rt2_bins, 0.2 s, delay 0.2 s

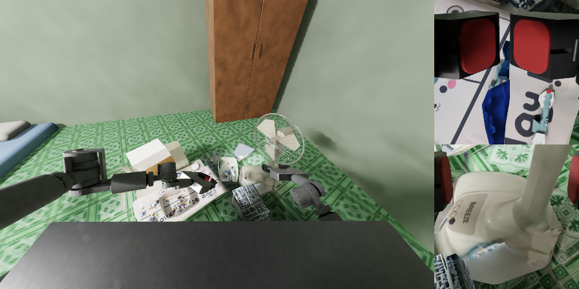R 693 -422 153, 73 -2 -68, -2 -100 2, 106. L 615 59 98, 50 -35 -79, -61 -79 -4, 2. Base. Camera 134 -1 952, 71 1 -70, 0 -100 -1

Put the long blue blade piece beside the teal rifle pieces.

0 128 128 128 128 128 128 0 130 121 128 128 128 125 255 128 128 128
